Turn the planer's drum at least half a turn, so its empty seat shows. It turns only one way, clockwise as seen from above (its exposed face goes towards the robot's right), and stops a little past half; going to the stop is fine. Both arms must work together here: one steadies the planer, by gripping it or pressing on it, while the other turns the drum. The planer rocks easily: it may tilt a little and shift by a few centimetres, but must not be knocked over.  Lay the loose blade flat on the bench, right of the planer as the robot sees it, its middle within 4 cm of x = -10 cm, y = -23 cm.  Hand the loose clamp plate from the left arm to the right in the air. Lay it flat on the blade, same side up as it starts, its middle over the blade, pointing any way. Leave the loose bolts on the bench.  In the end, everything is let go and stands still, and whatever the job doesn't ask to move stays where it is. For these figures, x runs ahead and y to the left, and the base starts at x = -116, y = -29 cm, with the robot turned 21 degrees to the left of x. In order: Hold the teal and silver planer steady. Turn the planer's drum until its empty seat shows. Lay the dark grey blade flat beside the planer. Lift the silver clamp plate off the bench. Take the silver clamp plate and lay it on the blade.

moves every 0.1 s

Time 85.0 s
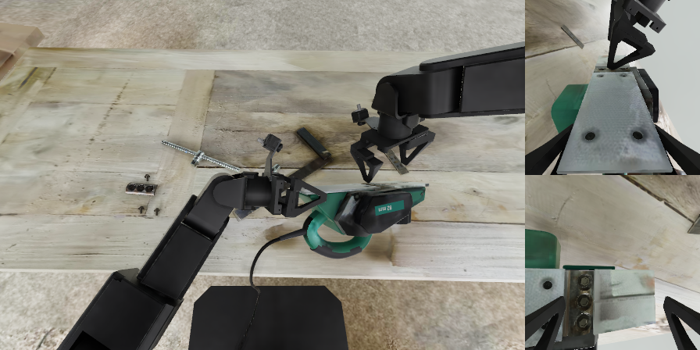C560 R568609314517592464590500543099e611516298 L528605300597524507524421444074e435607235

L498504500
L498503500
R502501497 L498503500
R503502494 L498504500
R505503493 L498503500
R506503494 L498503500
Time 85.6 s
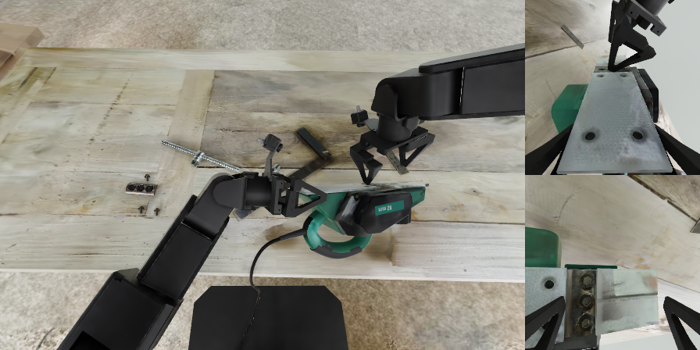C560 R568609313517592465590500543099e611516298 L528605300597524507524421444074e435607235

R506504493 L498503500
R507506491 L498503500
R507507488 L498503500
R508509486 L498503500
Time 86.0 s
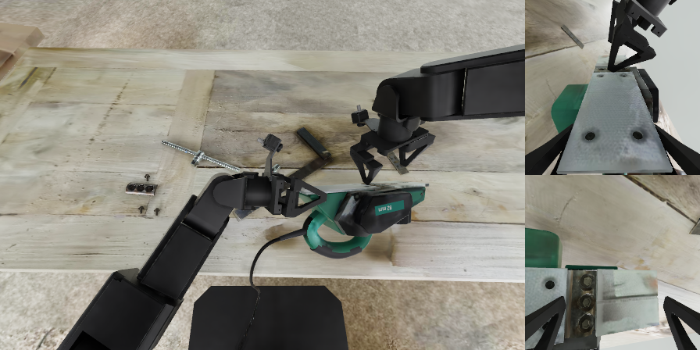C560 R568609313516593466590500543099e611516298 L528605300597524507524421444074e435607235

R508510484497501499500 L498503500
R508512482496501499500 L498503500
R511513481496500499500 L498503500
R513514481496500499500 L498503500
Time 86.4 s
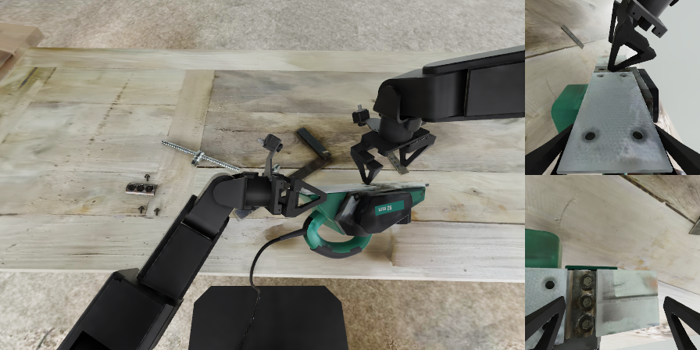C560 R568609313516593468590499543099e612516297 L528605300597524507524421444074e435607235

R516515480495500499500e512514491 L498503500
R518516480495501498500e513514490 L498503501
R520517480494503498500 L499502501
R517512486496501499500 L498502501
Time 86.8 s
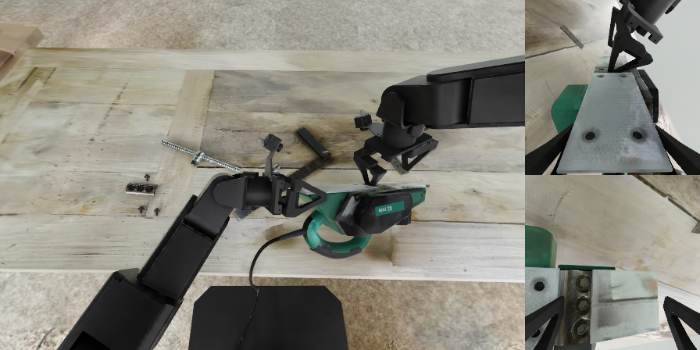C560 R569611312516593468590500544099e614518296 L528605300597524507524421444074e435607235

R519512487496502498500 L498502500
R521512486496503497500 L498502501
R523513485496503497500 L499502501
R524514484496503497500 L499502501
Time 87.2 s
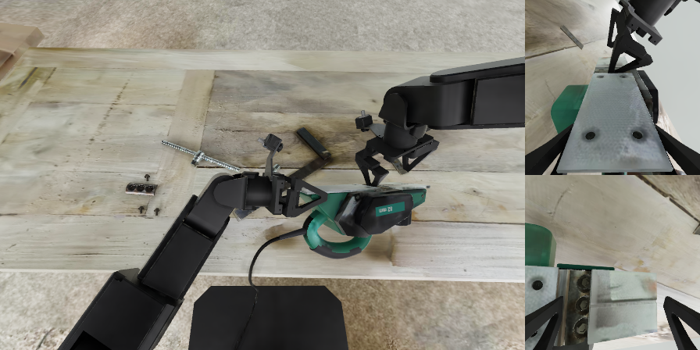C560 R570612312515593468589501545100e615518295 L529605300597524507523421444074e435607235

R523516482496503497500 L498502501
R523517480496503497500 L498502501
R522517481495503497500 L498503500
R520516481495502496500 L498503500
